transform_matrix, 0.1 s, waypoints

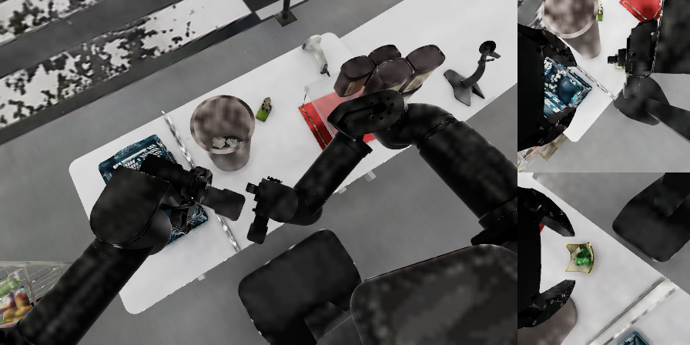R 359 -41 59, 17 -21 -96, 79 62 0, 97. L 399 163 275, 0 0 -100, -61 79 0, 96. Camera 208 104 956, 25 -16 -95, -54 -84 0
right matrix: -0.596 0.786 0.165 0.359 0.758 0.618 -0.208 -0.041 -0.265 0.002 -0.964 0.059; gripper: 0.097
left matrix: -0.790 -0.613 -0.002 0.399 -0.613 0.790 0.004 0.163 -0.001 0.004 -1.000 0.275; gripper: 0.096

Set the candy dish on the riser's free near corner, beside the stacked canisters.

right matrix: -0.596 0.786 0.165 0.358 0.758 0.618 -0.207 -0.041 -0.265 0.001 -0.964 0.057
left matrix: -0.789 -0.614 0.004 0.400 -0.614 0.789 0.015 0.165 -0.013 0.010 -1.000 0.276; gripper: 0.097
